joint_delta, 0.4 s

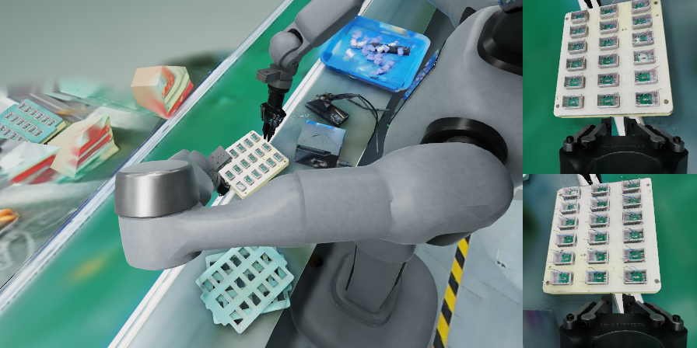R joints 19 51 -95 87 65 -26 -29, 442 -111 38, -3 43 -90, 95 -28 -16, 15. L joints -25 -51 110 -89 -40 -1 23, 463 107 33, 8 -47 -88, -94 27 -23, 17. Camera 97 509 904, 28 -47 -84, -86 -51 0

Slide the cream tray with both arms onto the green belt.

R502555503364490566396501 L532426444613457467547499
